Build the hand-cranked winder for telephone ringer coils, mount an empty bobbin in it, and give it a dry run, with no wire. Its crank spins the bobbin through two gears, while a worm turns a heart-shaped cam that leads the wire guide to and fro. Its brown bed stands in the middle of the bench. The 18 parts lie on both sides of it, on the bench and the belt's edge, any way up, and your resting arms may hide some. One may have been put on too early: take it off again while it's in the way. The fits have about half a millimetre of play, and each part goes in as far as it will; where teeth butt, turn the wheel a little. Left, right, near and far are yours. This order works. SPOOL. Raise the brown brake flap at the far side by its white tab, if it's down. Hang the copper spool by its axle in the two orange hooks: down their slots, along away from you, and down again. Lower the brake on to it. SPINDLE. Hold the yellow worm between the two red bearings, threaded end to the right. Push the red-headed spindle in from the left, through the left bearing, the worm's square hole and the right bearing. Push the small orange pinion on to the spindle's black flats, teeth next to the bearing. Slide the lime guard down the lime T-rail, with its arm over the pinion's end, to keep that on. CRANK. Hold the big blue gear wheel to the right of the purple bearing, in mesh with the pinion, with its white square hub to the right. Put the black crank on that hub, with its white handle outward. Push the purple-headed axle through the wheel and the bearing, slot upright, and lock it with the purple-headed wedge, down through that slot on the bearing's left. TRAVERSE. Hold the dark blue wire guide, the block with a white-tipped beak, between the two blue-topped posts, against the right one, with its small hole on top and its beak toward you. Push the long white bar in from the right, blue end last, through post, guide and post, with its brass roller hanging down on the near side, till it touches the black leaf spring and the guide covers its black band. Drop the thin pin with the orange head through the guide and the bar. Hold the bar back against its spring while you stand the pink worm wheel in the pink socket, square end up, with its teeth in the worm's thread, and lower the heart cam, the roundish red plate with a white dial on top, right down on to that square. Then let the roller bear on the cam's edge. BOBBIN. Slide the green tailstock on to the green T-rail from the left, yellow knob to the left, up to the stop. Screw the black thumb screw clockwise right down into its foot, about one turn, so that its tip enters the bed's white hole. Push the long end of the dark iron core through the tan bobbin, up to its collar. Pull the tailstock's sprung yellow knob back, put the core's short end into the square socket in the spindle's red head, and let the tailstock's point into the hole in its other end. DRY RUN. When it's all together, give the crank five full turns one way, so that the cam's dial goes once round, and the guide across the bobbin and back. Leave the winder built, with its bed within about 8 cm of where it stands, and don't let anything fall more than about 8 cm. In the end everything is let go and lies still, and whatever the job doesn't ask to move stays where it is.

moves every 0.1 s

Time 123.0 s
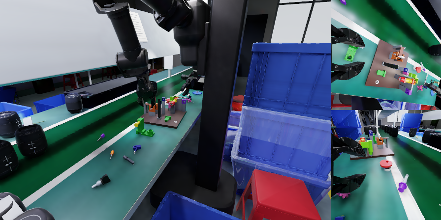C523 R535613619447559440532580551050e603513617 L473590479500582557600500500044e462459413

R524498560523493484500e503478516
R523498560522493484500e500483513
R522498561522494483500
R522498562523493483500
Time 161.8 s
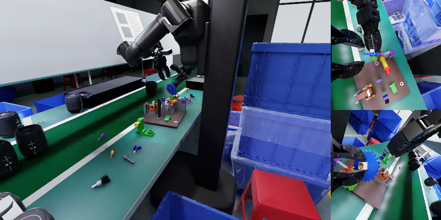C523 R511590567454545424456563564027e608528579 L501571567533594508437528428040e453522483

L517526497498499497500e494492501
L511527496
L507525498
L506518499
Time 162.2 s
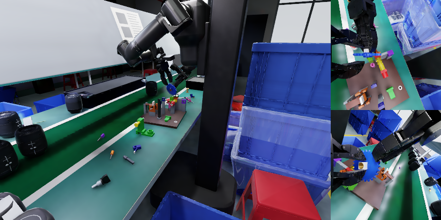C523 R511590567454545424456563564027e608528579 L505580566534594507438528427040e452521484

L506512499e499498503
L503506500e497496503
L499502500
hold
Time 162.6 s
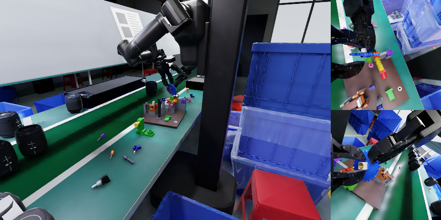C523 R511590567454545424456563564027e608528579 L506582566535594506437528427040e452521484

hold
L500500500500500500460
L500500500500500500460
L500500500500500500471
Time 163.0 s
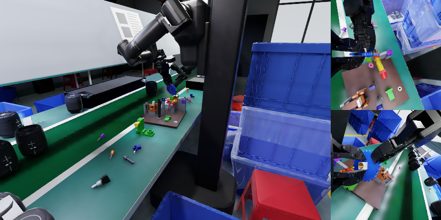C523 R511590567454545424456563564027e608528579 L506582566535594506437528427009e452521484

L500500500500500500490
L500500500500500500492
L500500500500500500492
L500500500500500500492
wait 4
R500500500500500500520
R500500500500500500520
R500500500500500500517
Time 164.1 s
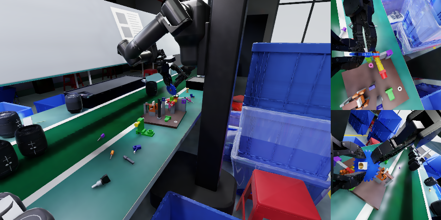C523 R511590567454545424456563564041e608528579 L506583566535594506437528427008e452521484

R500500500500500500508
hold
hold
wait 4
R502498503
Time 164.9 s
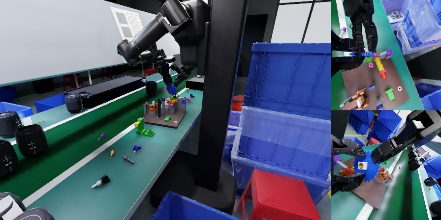C523 R511590567454545424456563564046e608528579 L506583566535594506437528427008e452521484

R504496507
R510492515
R514488521
R514489522
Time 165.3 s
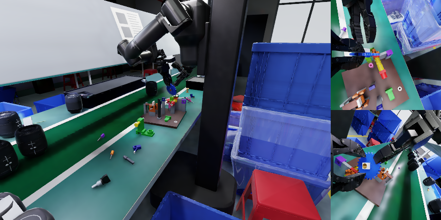C523 R515586574454545423456563564046e610526581 L506583566535594506437528427008e452521484

R512490520e507491511
R509493513e505493510
R507497509
R503498503
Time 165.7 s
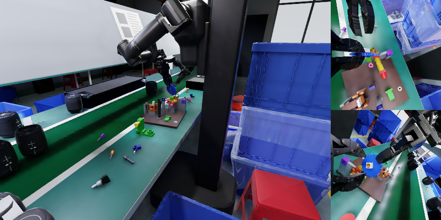C523 R518583579454545424456563564046e612524584 L506583566535594506437528427008e452521484

hold
hold
hold
R504504506503499502500
R507507511506499504500
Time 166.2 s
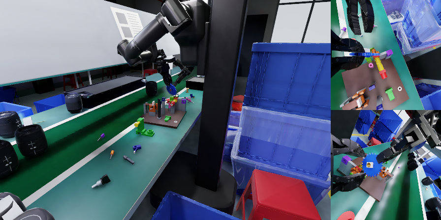C523 R518584580453546425453560565046e612523583 L506583566535594506437528427008e452521484

R514516526513498509500
R519522537519498514500
R525527544522498516500
R527528546523498518500
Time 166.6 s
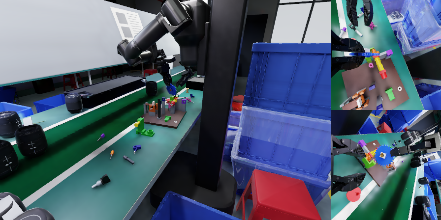C523 R525592595445554436440527575046e615522581 L506583566535594506437528427008e452521484

R523525541519498515500
R519521534515499511500e496503508
R510514523511500508500e498501509
R508509514507500504500
